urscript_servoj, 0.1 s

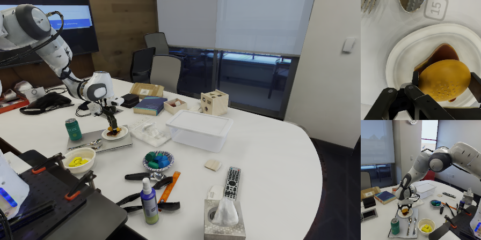R joints 40 61 -16 -95 30 151 29, 587 254 53, -1 1 -100, 43 90 0, 69. Camera -45 -646 659, 73 49 -48, 54 -84 -3
servoj([0.6902, 1.0621, -0.2831, -1.6524, 0.5213, 2.6434, 0.5129])
rq_move(58)

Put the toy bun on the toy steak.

servoj([0.6890, 1.0886, -0.2795, -1.6219, 0.5091, 2.6454, 0.5241])
rq_move(112)
